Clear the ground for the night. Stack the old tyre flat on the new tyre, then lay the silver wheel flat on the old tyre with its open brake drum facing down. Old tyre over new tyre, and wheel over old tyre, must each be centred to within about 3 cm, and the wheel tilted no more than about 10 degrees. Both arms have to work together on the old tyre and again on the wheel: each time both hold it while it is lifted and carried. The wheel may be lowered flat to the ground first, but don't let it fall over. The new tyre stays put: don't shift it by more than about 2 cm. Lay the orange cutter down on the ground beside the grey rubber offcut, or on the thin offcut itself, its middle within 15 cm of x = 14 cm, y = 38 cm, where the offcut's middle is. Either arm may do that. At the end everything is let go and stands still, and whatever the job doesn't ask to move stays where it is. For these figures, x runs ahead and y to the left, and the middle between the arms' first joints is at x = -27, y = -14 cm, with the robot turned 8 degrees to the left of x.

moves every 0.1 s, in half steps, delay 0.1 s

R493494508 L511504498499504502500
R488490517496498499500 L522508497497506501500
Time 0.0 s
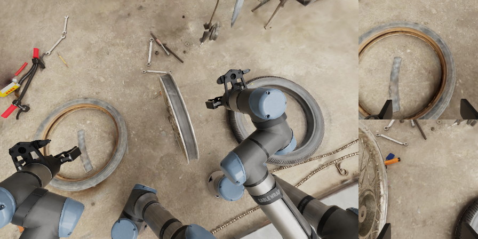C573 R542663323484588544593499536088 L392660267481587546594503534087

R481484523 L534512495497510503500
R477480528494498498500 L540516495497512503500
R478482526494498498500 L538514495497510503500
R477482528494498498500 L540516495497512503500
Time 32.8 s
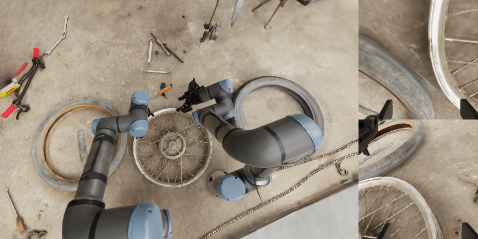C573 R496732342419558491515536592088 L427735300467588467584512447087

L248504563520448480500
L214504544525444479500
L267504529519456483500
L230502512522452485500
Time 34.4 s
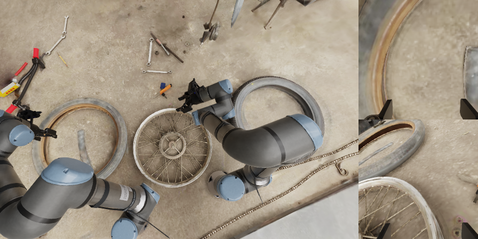C573 R496732342419558491515537592088 L309735289501600492598500519087

L350498397514476503500
L392500423510482501500
L431500450506488502500
L461502471504494501500
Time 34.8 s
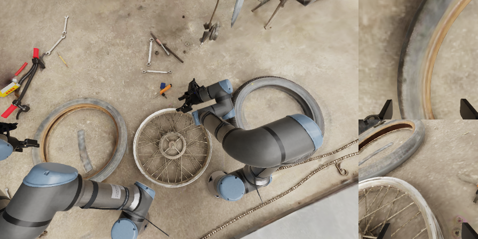C573 R496732342419558491515537592088 L292734278501600497596500528087

L479502486
L489502494
L494502498
hold
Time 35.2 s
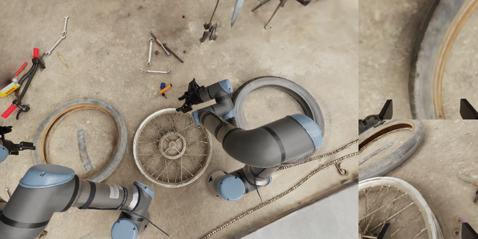C573 R496732342419558491515537592088 L290734276500600498596500529087

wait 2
R497500501
R489504502495502496500
R473510505489504490500
R450516508481506482500
R428524510473508475500
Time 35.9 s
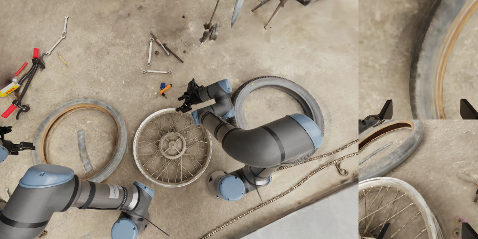C573 R494733342420559490517539591088 L290735276500600498596500529087

R409530512467512467500
R388534509461516461500
R371536505459520454500
R356536497458524447500
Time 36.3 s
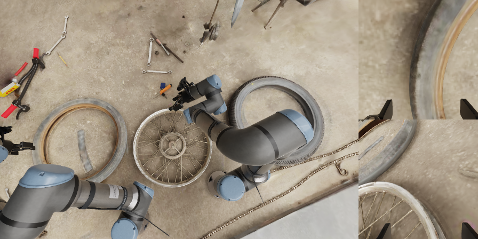C573 R485736344427567485526547584088 L290735276500600498596500529087

R345534489460528441500
R336530477463530436500
R329524466469534433500
R325518454476538432500
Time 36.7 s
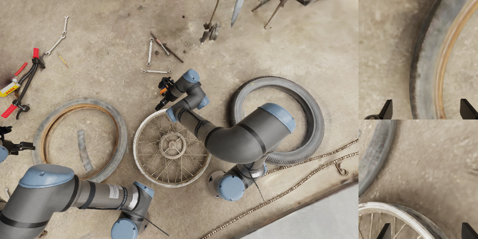C573 R464741342445581479550552570088 L290735276500600498596500529087

R325510444482540432500
R327502432489542435500
R332494423497542437500
R339486415505542440500
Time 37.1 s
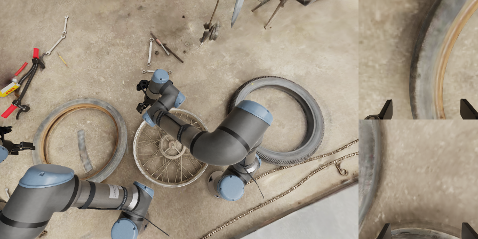C573 R446742337464591479571541558088 L290735276500600498596500529087

R347478411509542444500
R357472408516540450500
R369468408519538458500
R383466411521534465500
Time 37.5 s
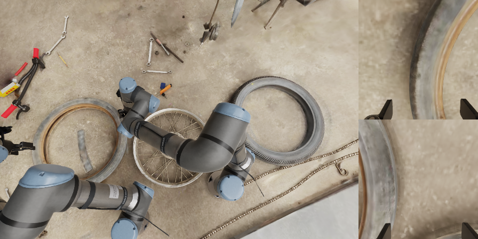C573 R425740325486598488588518543088 L290735276500600498596500529087

R398466417521530471500
R416468427521526478500
R433472438517520483500
R452480455513514488500
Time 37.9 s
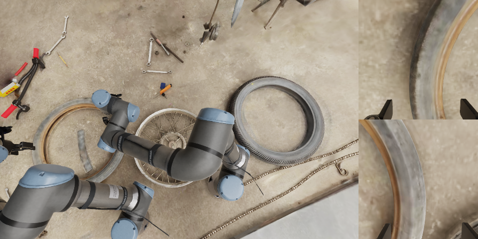C573 R414736316497600497594504533088 L290735276501600498596500529087

R470486470509508493500
R483492483506504496500
R491496490
R495498496
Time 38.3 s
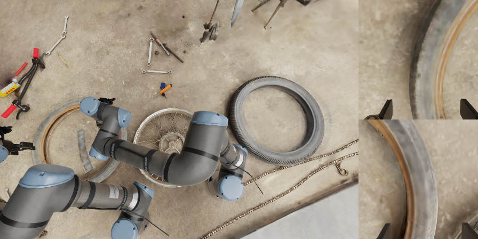C573 R410735312500600501596500530088 L290735276501600498596500529087

R497498497
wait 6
R500512500 L500512500
R500524500 L503524499
R500536500 L503536499
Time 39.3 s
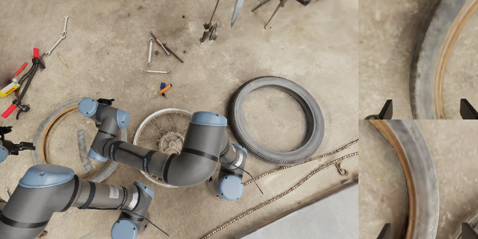C573 R410735312500600502596500530088 L290735276500600498596500529087

R503546499 L503544497
R503550499 L505552498
R503552497 L505554498
R503552497 L503554497
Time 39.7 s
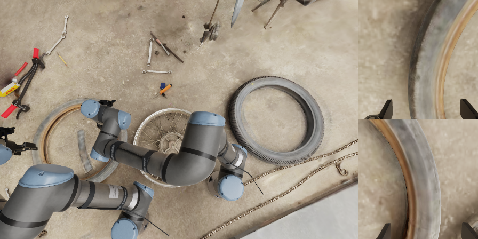C573 R410740312500600502596500530088 L290739276500600498596500529087

R503540497 L503544497
R501538498 L503542497
R501536498 L501540498
R500536500 L501540498
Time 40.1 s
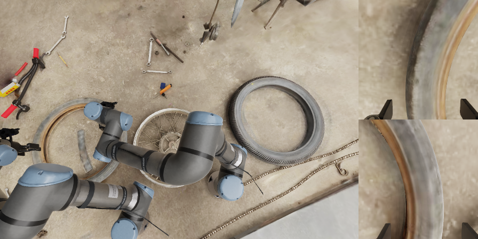C573 R410744311500600502596500530088 L291744276500600498596500529087

R500536500 L501540498
R502534501 L501538498
R502532501 L501534498
R503530499 L499532497
